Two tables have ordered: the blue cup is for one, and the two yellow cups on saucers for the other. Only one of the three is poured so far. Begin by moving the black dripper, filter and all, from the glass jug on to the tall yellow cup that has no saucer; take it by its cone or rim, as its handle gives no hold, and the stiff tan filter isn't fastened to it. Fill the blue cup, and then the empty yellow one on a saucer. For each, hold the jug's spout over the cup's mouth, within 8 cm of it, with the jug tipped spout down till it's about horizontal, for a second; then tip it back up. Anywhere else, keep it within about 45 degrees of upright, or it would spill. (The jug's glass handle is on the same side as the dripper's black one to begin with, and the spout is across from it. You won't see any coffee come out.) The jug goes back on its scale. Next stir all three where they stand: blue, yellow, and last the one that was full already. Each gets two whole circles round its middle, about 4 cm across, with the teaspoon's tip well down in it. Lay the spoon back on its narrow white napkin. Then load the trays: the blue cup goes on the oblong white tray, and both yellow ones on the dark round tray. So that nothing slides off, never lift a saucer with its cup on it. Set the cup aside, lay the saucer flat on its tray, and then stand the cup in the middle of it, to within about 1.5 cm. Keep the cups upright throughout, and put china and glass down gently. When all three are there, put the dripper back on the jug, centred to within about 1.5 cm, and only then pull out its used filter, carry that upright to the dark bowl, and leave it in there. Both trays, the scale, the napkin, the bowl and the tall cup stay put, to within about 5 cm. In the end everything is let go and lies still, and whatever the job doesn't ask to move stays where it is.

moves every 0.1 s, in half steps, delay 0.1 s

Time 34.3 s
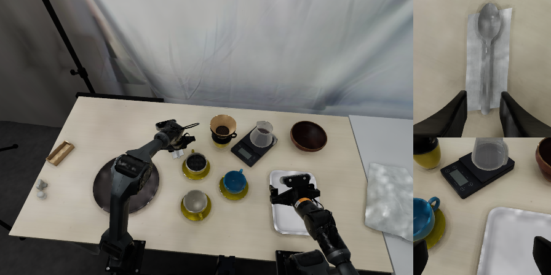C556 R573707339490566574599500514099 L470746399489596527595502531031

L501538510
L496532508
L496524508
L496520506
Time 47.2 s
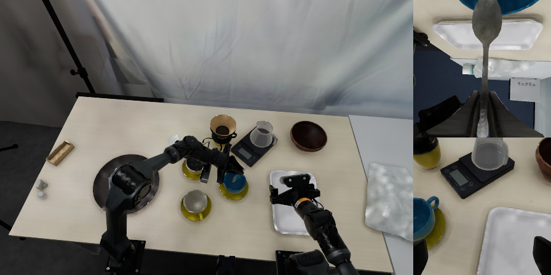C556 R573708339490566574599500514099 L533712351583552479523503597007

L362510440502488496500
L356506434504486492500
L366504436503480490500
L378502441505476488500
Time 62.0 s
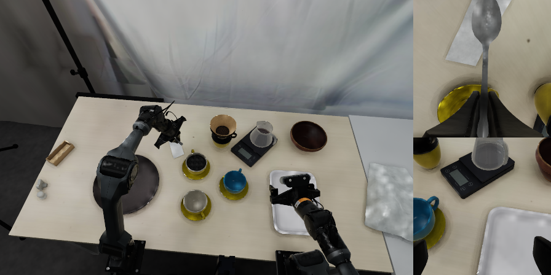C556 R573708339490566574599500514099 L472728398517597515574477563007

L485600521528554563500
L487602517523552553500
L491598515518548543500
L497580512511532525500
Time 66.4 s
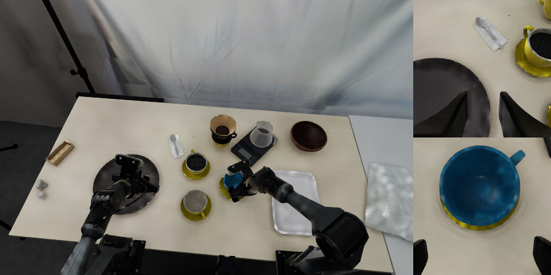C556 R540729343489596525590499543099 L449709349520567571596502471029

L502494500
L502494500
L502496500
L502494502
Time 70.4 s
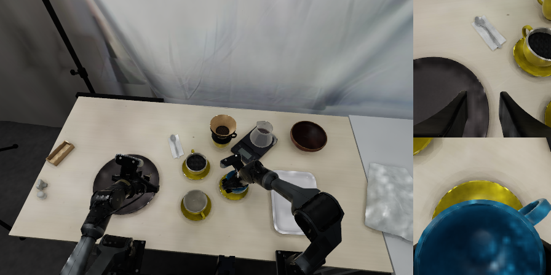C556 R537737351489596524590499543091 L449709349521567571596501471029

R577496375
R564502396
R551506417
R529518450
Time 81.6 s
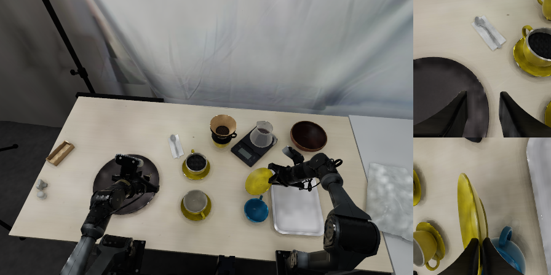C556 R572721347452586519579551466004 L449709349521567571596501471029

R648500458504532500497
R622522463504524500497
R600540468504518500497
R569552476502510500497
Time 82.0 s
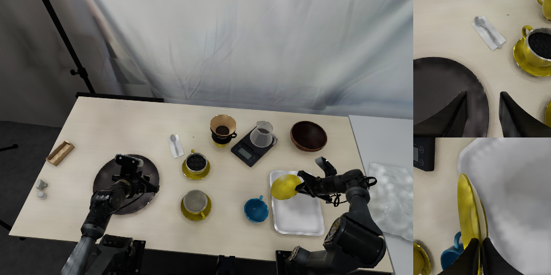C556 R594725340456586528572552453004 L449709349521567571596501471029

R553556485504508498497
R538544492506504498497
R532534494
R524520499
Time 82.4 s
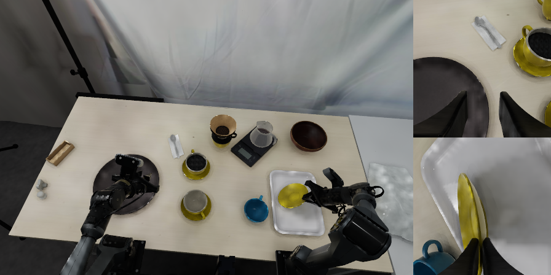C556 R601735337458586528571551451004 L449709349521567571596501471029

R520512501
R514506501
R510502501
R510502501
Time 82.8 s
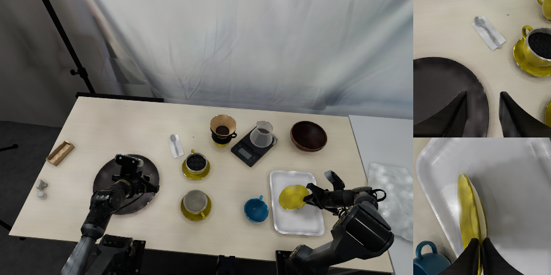C556 R601736336457585530571553453004 L449709349521567571596501471029

R510502501
R510500501
R510500501
R508500504
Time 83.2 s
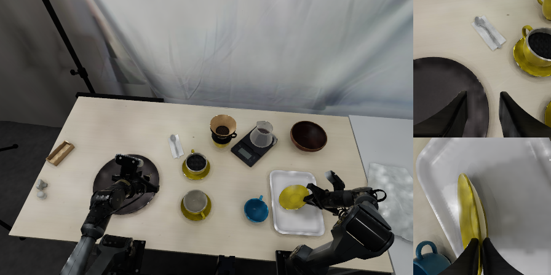C556 R601736336456585530570553453004 L449709349521567571596501471029

R508500504
R508500502
R508500502
R508500504
R506500504
R506500502
R506500502
R506500502
R504500504
R504500502
R504500504
R510508499500500498509
R514516495
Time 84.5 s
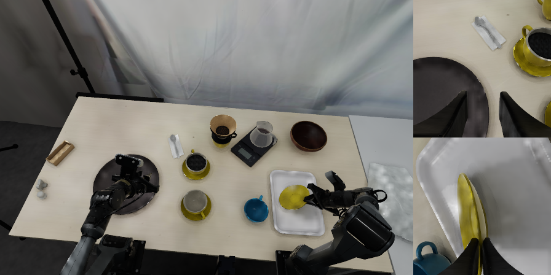C556 R602736336456585530570553452004 L449709349521567571596501471029

R518526491
R511528489500498500509
R507530486
R503532484500496504500
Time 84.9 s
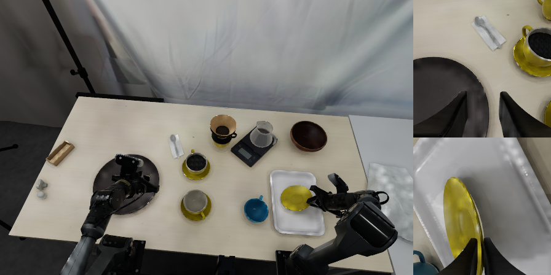C556 R608741335460586531571550450006 L449709349521567571596501471029

R497532482500496506509
R491532484500494508500
R487526487500494508500
R481520487500494508500
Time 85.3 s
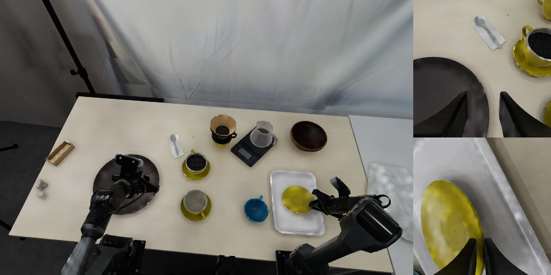C556 R611747334461587531571550451008 L449709349521567571596501471029

R477514489500496508500
R475512491499496510500
R475510491499496510500
R474510493501496510500
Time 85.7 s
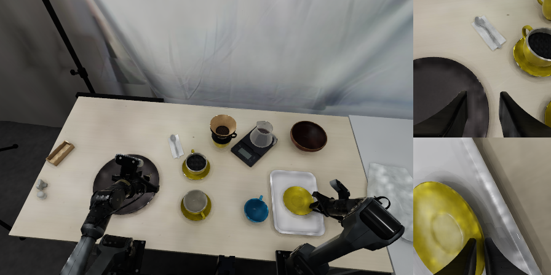C556 R612750333461587530572549450007 L449709349521567571596501471029

R474504493501496510500
R472502494501496510500
R472500494499498510500
R472500494499498510500
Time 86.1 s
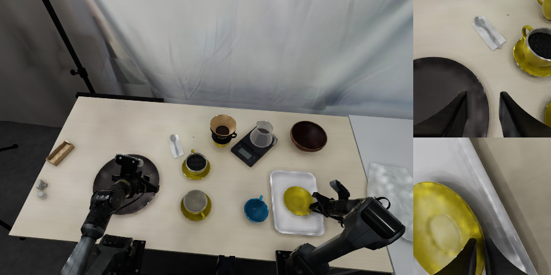C556 R612750333461587531572550451007 L449709349521567571596501471029

R472500494499498510500
R472502494499498510500
R474500493498496508500
R476500495498496508500
R478502495498496506500
R480502495498496506500
R490500499498496506514
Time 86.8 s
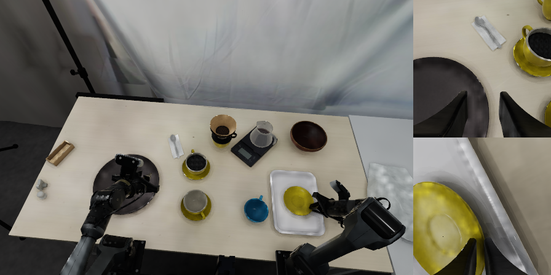C556 R612750333461587531571550450007 L449709349521567571596501471029

R502498502500496506512
R500498502500496506507
R500492504
R512476495
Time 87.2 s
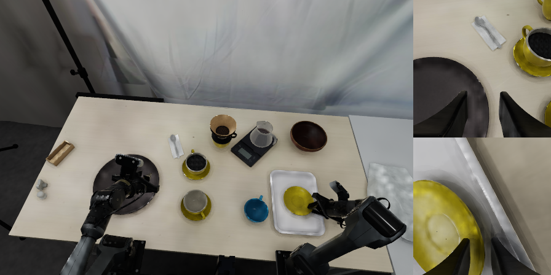C556 R612751333459586531570551450019 L449709349521567571596501471029

R525458487
R521448485502494500500
R507442486500494498500
R457440492497478490500
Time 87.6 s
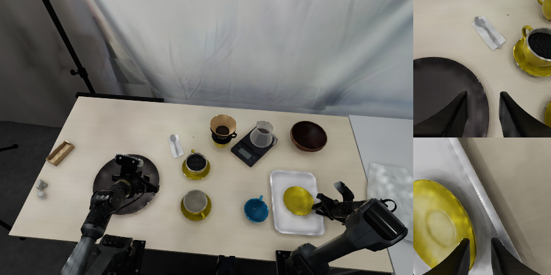C556 R615747331459586530571551451019 L449709349521567571596501471029

R418440499493464482500
R378442497490444473500
R357446492490434465500
R356448474496432458500
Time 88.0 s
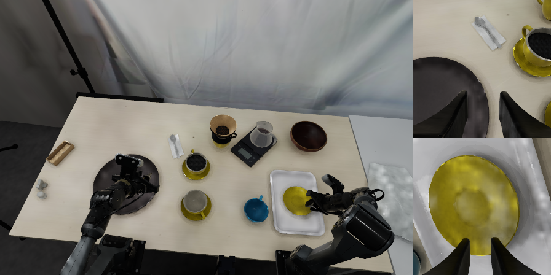C556 R599738332466593517588537470019 L449709349521567571596501471029

R366450462505434454500
R383452443517436455500
R394452432528434460500
R406458425532432470500
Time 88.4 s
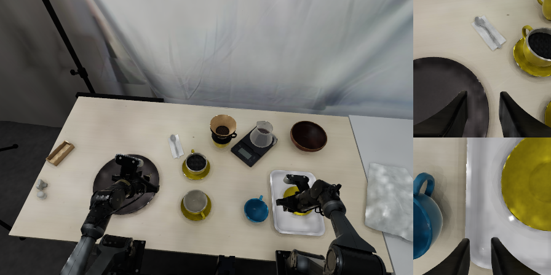C556 R576731323484598513598515510019 L449709349521567571596501471029

R414462427533432480500
R429478444525440489500
R442490459516450491500
R459510488508470494500
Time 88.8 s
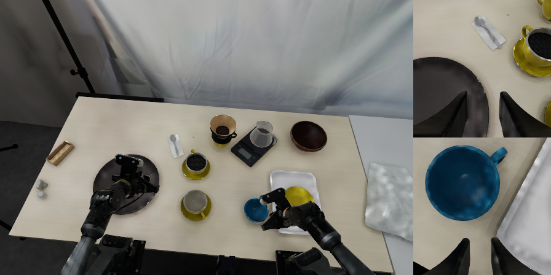C556 R562728313486597521588502547019 L449709349521567571596501471029

R471522516506486498500
R483516521506496500500
R493508512
R498498504
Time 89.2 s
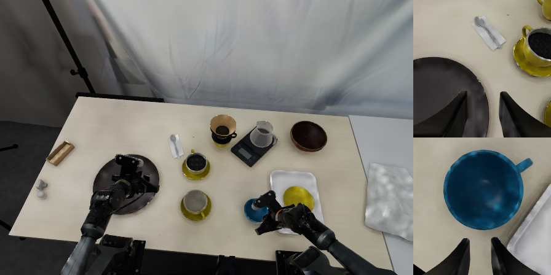C556 R558730315485596524585501552019 L449709349521567571596501471029

hold
hold
R502496500
hold
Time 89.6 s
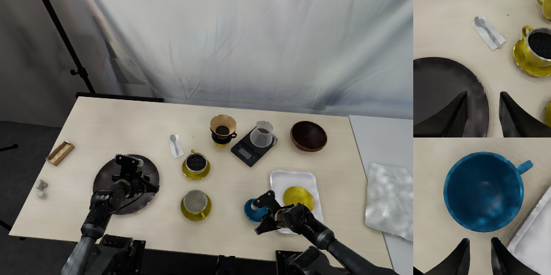C556 R558730315485596524585500552019 L449709349521567571596501471029

hold
hold
R500498500500500500540
R500498500498500500540
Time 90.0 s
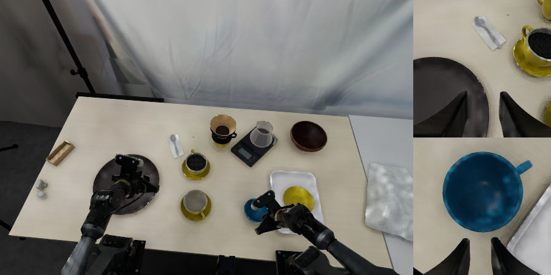C556 R559730315486596524585500552034 L449709349521567571596501471029

R500498500500500500540
R500496500500500500540
R496518508500500502533
R495542518500500502516
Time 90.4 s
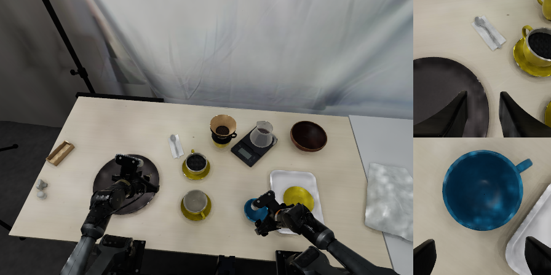C556 R559731315486596524585500552095 L449709349521567571596501471029

R486560533
R480572541
R475562546
R473550546
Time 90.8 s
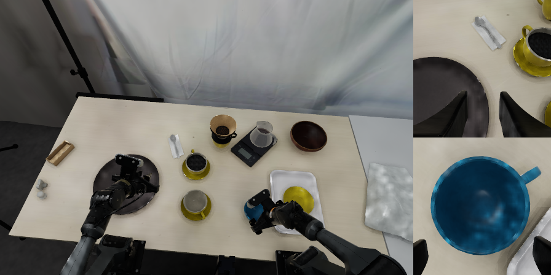C556 R556741321487597522585499553098 L449709349521567571596501471029

R478534537
R480522535
R482514529
R485510525
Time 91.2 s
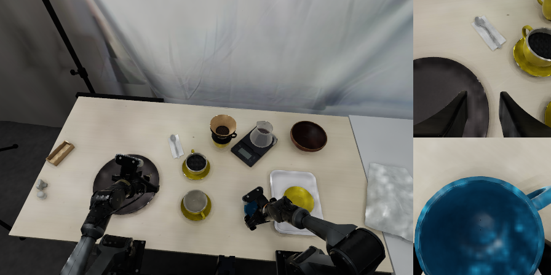C556 R554746325487597521585499553098 L449709349521567571596501471029

R489506517
R493502512
R495500510
R494498508
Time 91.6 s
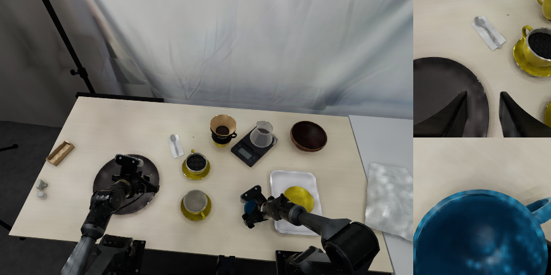C556 R553747326487597522585499553098 L449709349521567571596501471029

R494498508
R494498508
R496498506
R498500504
hold
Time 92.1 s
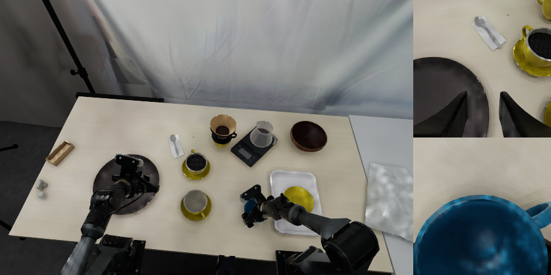C556 R552747327486596523585500553098 L449709349521567571596501471029

hold
hold
hold
R502500500500502500492
R500500500500500500492
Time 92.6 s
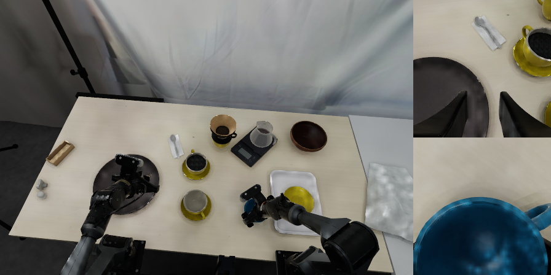C556 R552747327486596523585500553095 L449709349521567571596501471029

R500500500500500500485
R500500498500500500485
R502480500500500498485
R502462500500500500492
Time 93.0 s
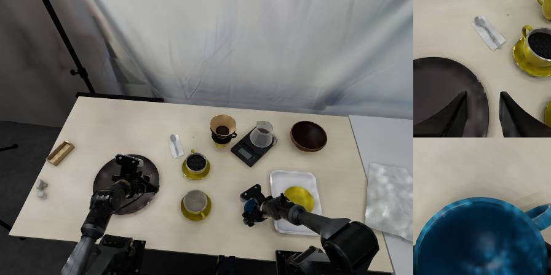C556 R552747327486596523585500552091 L449709349521567571596501471029

R520448505500508500492
R537442514502516500492
R578448526502538500490
R610458534502556500490
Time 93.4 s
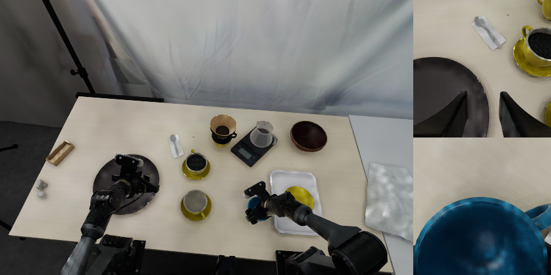C556 R558740329488597523590501544091 L449709349521567571596501471029

R626468537502570498490
R626474537502576498490
R628478537504580498490
R630482539504582498490
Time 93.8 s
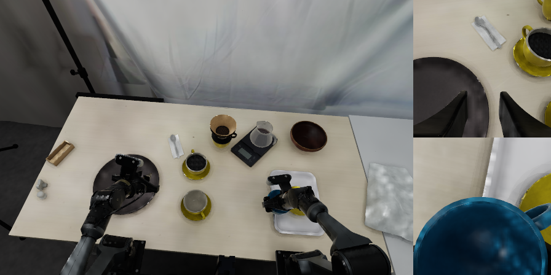C556 R579737334499597526600501502091 L449709349521567571596501471029

R622490535502570498490
R612496532502558498490
R577508522502538498490
R551520517502524498490
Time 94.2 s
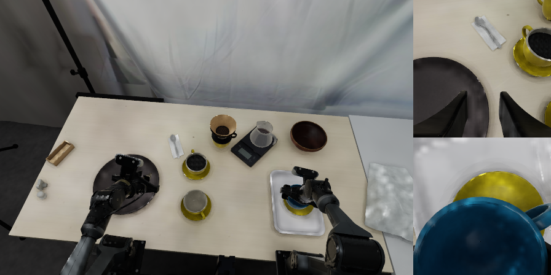C556 R596737338508597523594500466091 L449709349521567571596501471029

R525524515504512498490
R513526513504504498490
R507522510
R504520502
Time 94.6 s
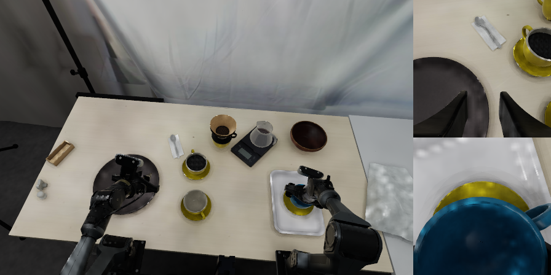C556 R599742340510597523592500462091 L449709349521567571596501471029

R504514500
R502512500
R502506500
hold
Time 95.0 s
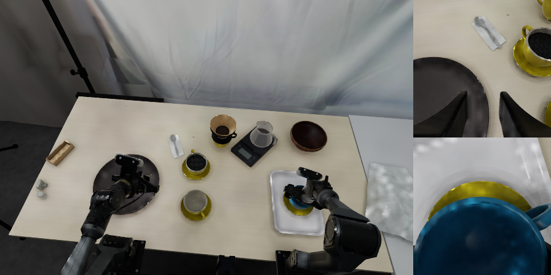C556 R599744341510597524592500461091 L449709349521567571596501471029

hold
hold
R502500496502500498514 L514500493498510504540
R500500492500500498510 L527500486496522508540
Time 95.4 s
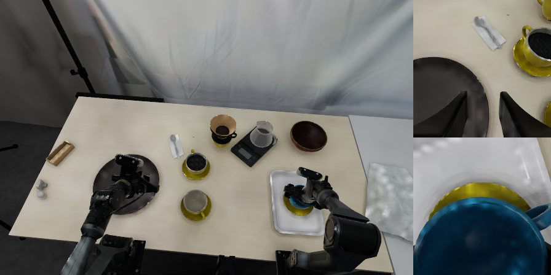C556 R600744341510596524592500461092 L449709349521567571596501471043

R500500492500500498507 L547502475493542516540
R498500492 L560504467489558523537
R493494488 L566508462486568527525
R491488480 L568510462484572527510
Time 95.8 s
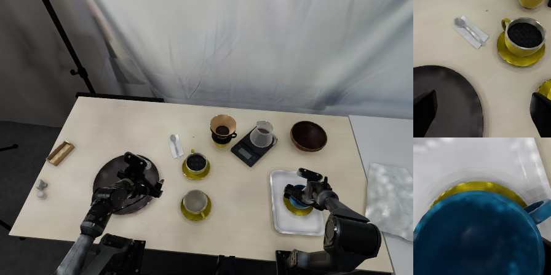C556 R600744340511596524592499461099 L457707345532571562584510447098

R486482473 L564516462484574527500
R484480463 L562520462485574525500
R479474447 L556534463483576523500
R476468437494500502500 L552544465481576523500
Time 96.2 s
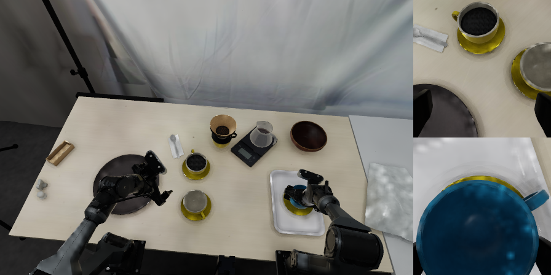C556 R598740336512596527592500461099 L466709341542580542554515417099

R475458443502496500500 L542564470479576521500
R475448453510494499500 L536578472477574519500
R481426481532486492500 L537590474475572515500
R486408505547482489500 L541594474475572511500
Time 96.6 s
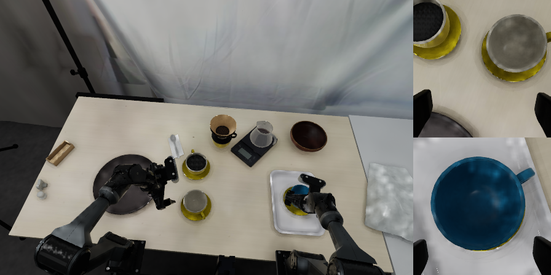C556 R596731331513592536593501464099 L472721338543589514515509402099

R490396527559478483500 L545576477480550507500
R492390539565476480500 L547558481488530503500
R492402541555480483500 L533532488494512500500
R496418534541482484500 L520516495
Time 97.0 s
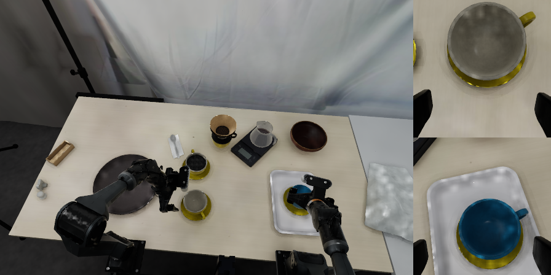C556 R595714336515573566597502475099 L478732335542591498493501400099

R495452520522490493500 L508508496
R497472510510494495500 L504506494
R496482506506498500500 L504504494
R498484506 L504504494
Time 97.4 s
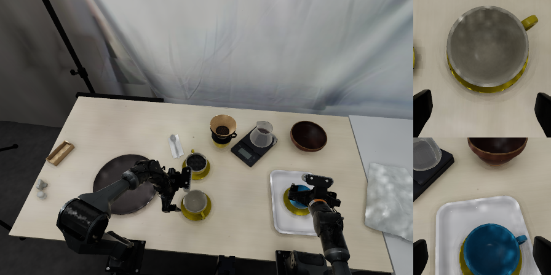C556 R594710338515568572598500479099 L479732335542591498492501400099

R498484504 L502504494
R496484504 L502502496
R498488504
R498494502
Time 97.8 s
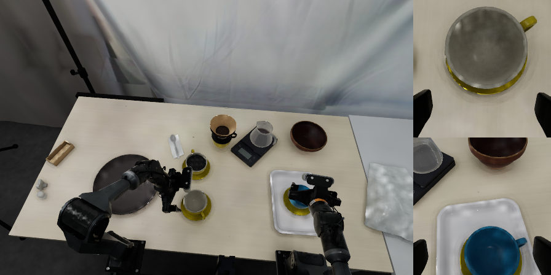C556 R594709338515567573598500480099 L479732335542591497492500400099

hold
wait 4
L514516499
L526532499
L544544497
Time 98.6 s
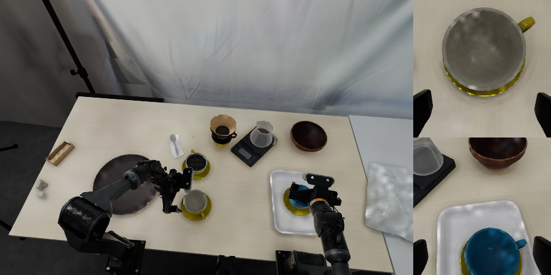C556 R594708338515567573598500480099 L481734335542591496491500400099

L552548497
L550544495
L544536497
L534526498498494498500
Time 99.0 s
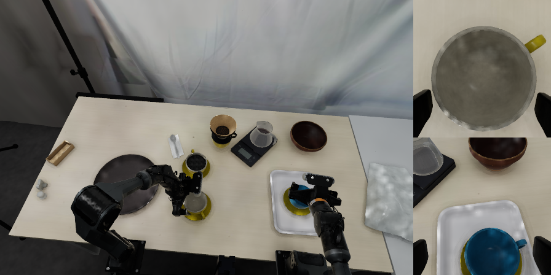C556 R594708338515567573598500480099 L490742334541591496490500401099

L528516502
L522510505
L518506505
L510504503
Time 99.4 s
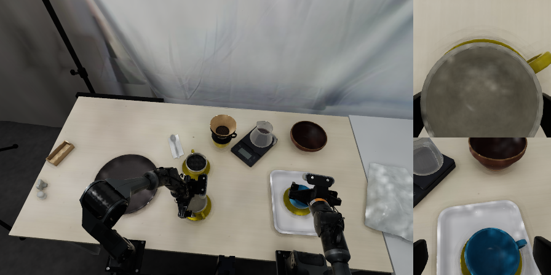C556 R594708338515567573598500480099 L493744334542591495491499400099

L506500504
L502498504
L502498504
L502498504
L502498504
hold
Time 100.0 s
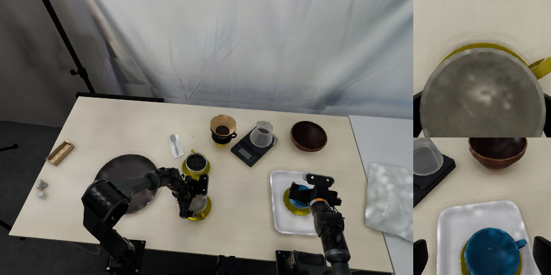C556 R594708338515567573598500480099 L494744334542590496492499400099

hold
L500500500500500500492
L500500500500500500492
L500500500500500500485
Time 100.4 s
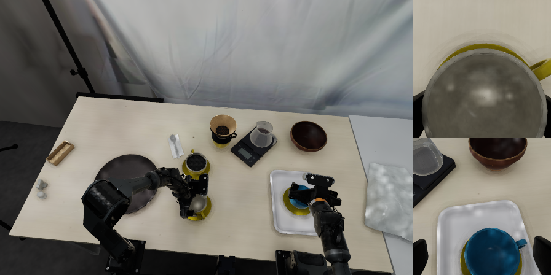C556 R594708338515567573598500480099 L494744334542590496492499400092

L500498500500500500485
L500480500500500500485
L500460500500500500492
L517446511502498500492
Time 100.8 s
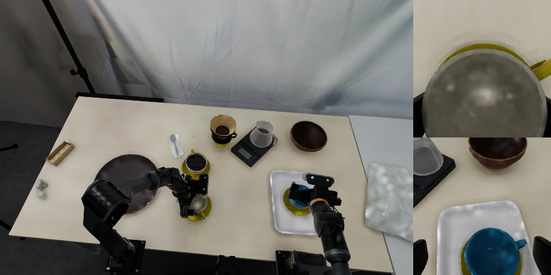C556 R594708338515567573598500480099 L494743334542591496494499400092

L533438520502498500492
L573452544502488500490
L602466564502480500490
L614488572500474500490
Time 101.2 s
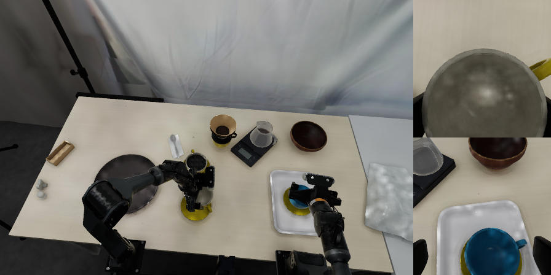C556 R594708338515567573598500480099 L505736341542591499499500400092

L612500572500472500490
L583512553500480500490
L556520539502486500490
L527526522502494500490
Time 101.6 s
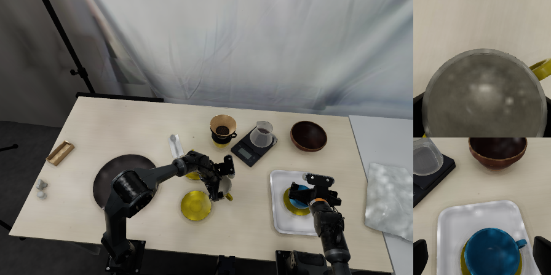C556 R594708338515567573598500480099 L520740350541591503512498401092

L513528515
L507518512506498498490
L507512510506500496490
L504508506504500496490
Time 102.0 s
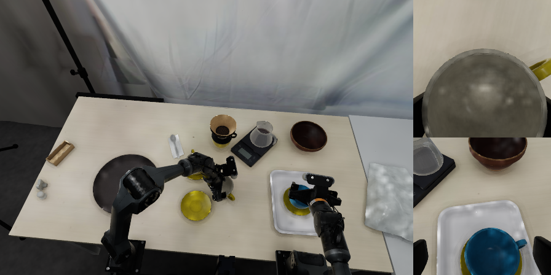C556 R594708338515567573598500480099 L521745351540592504514499401092

L504506504
L502500504
hold
hold
